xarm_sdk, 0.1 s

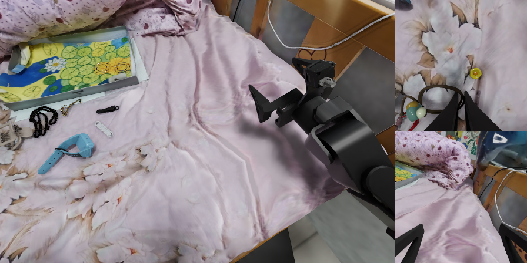R 492 -131 140, 91 42 -5, 41 -85 33, 99. L 298 503 49, -15 -18 -97, -96 26 10, 8. Base. Camera 218 27 401, 48 0 -87, 0 -100 0
right.set_servo_cartesian([492.2, -130.7, 140.3, 98.7, -70.5, 106.4])
right.set_gripper_position(844)
left.set_servo_cartesian([297.9, 503.1, 49.1, 173.9, -12.5, -103.9])
left.set_gripper_position(65)
base.move(0.0, 0.0, 0.0)

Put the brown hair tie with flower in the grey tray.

right.set_servo_cartesian([492.5, -130.9, 140.0, 98.8, -70.5, 106.3])
left.set_servo_cartesian([299.1, 503.2, 51.6, 174.3, -12.3, -104.1])
left.set_gripper_position(12)
